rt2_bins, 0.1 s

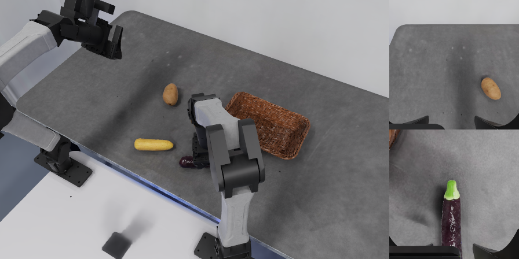R 225 -84 47, 7 -16 -98, -88 -47 2, 63. L 332 307 241, 74 1 -67, 0 -100 -2, 74. Camera -221 -313 895, 52 28 -81, 48 -88 0

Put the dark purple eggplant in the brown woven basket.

0 128 128 125 128 128 128 39 128 128 128 128 128 128 0
